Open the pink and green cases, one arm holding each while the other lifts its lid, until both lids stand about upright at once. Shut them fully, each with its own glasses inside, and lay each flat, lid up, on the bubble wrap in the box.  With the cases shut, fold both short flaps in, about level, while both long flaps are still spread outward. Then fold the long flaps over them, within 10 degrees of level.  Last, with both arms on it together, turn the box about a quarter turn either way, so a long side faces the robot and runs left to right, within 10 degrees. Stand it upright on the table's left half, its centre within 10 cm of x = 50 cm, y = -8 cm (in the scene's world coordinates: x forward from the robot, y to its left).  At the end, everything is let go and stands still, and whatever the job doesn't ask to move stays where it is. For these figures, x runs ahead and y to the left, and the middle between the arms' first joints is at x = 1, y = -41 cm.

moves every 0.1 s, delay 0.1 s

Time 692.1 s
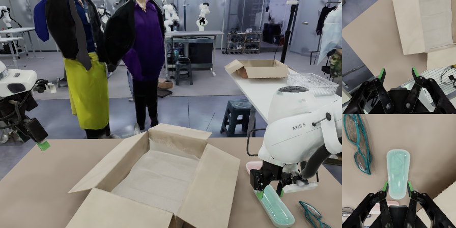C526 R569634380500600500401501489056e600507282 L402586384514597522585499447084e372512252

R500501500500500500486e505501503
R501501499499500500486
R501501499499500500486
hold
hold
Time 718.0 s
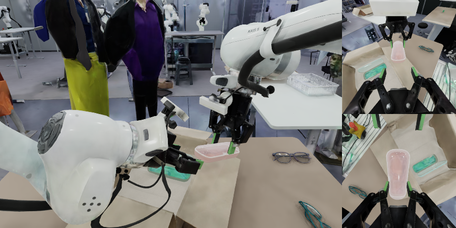C526 R532596390475595481439500579057e587509291 L507588371567553551561500421081e392506287

L510507508
L520514517
L526517522
L524515519
L519512515
L511507509500500499460
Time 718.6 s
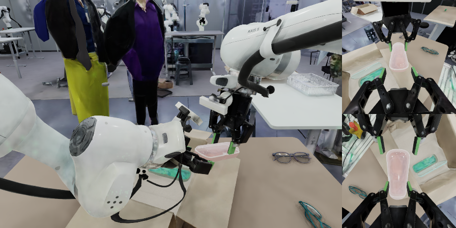C526 R532596390475595481439500579057e587509291 L517595379567553552561500421080e403508294

L505503505500500499460
L500499500500500500462
L500499500500500500472
R500499499497499497490 L500500501500500500481
R501498499494498495490 L500501501500500500482
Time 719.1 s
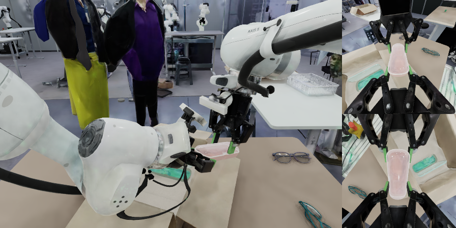C526 R532596390477595479439503579057e584510295 L518596379567553551561500421059e406509295

R500496501489495492490 L499500502500500500482
R500496502487494490490 L499500502
R500494502486494489490 L499500502
R500494502486494489490
R501494501486494489490
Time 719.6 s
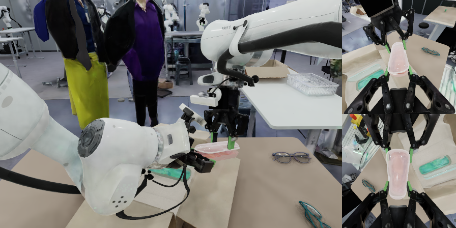C526 R532594391496590457435531569057e573518308 L518596379567553551561500421059e406509295

R500495502485494489490
R500496501488495491527
R500497501491497493527
R500498499499500500526
R500498501505502505518 L502500497
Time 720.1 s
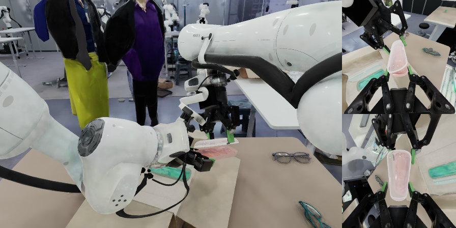C526 R531593391509583445435547560074e567526318 L518595381567553552561500421059e406509295

R501500499511505509509 L502501496
R500503497513506510500 L501501498
R498507497514506511500
R498508499514506512500
R497507502514506511500
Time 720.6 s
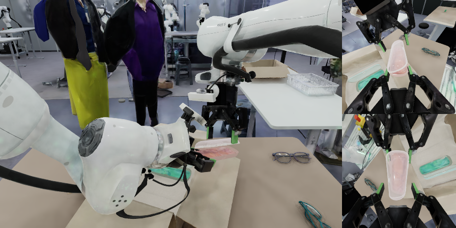C526 R531593392485594468436515575083e578514302 L518596380567553552561500421059e406509295

R497506502513506510500
R494500506512505509500
R494496510510504508500
R496491511509503507487
R497491510509504507487
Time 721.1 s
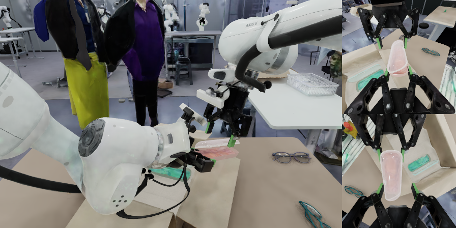C526 R529591395469595489442491581076e588509290 L517596381567553552561500421059e406509295

R497491509510504508476 L501500498
R496493509510504508486 L504498496
R496498506506503505487 L503498497
R496499505506503504479 L498500502
R496497506508503506484 L497501503
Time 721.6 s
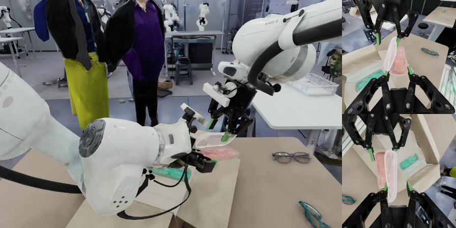C526 R528588399459591504449473582049e593507284 L518595380568553552561500421059e406509295

R496498505509503507470 L498501501
R496501504509503507480
R496503503506503504460
R499504498503502502465
R500501499501500501474
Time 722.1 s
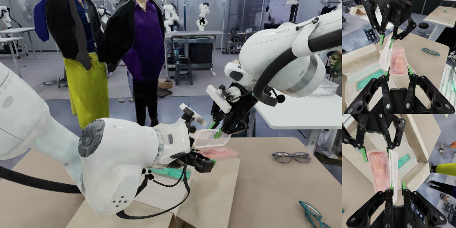C526 R527589399452586516455461580013e597507280 L518596380568553551561500421059e406509295

R500499501501500501484
R500499501500500500488
R500499501500500500488
R500499501500500500488
L499501501500500500522
